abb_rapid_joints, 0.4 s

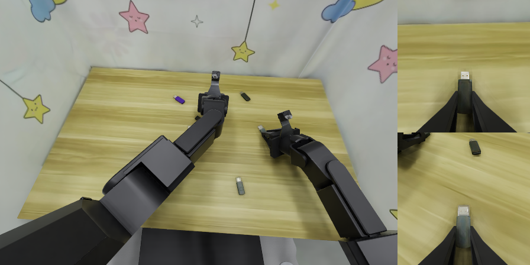R joints 7 23 7 -97 -21 13 36, 500 -227 13, 71 29 -64, 38 -93 -1, 17. L joints 27 9 -43 58 16 35 -33, 657 -50 13, 76 -9 -65, -12 -99 0, 18. Torso joints 60. Base. Camera 217 23 547, 48 -3 -88, -3 -100 1
T_ROB_R: MoveAbsJ [7.3,22.6,6.9,-96.9,-21.0,13.1,36.0], vmax, fine, tool0;
T_ROB_R: g_MoveTo 17.3;
T_ROB_L: MoveAbsJ [27.5,9.0,-43.5,58.1,16.3,34.7,-33.5], vmax, fine, tool0;
T_ROB_L: g_MoveTo 17.9;
Set_torso [60.0];
Set_base [0.0,0.0,0.0];

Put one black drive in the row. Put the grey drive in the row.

T_ROB_R: MoveAbsJ [7.4,21.4,6.8,-102.2,-20.1,8.9,43.7], vmax, fine, tool0;
T_ROB_R: g_MoveTo 0.0;
T_ROB_L: MoveAbsJ [27.8,2.0,-47.8,67.9,20.0,30.8,-40.8], vmax, fine, tool0;
T_ROB_L: g_MoveTo 0.0;
Set_base [0.0,-0.1,-0.1];
